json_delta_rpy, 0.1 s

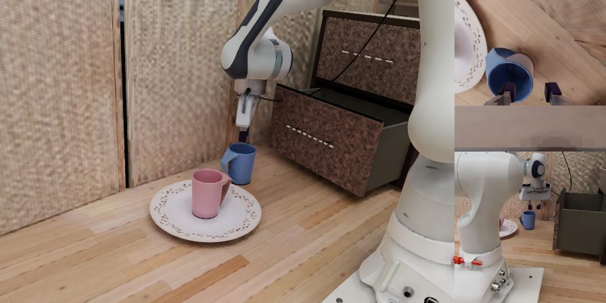R 540 -64 130, -5 6 -100, 65 -76 -8, 44. Camera -153 626 505, 68 -62 -41, -64 -76 9

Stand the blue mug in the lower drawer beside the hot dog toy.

{"arm": {"position": {"x": 0.2, "y": 0.6, "z": -6.2}, "grip": 0.55}}
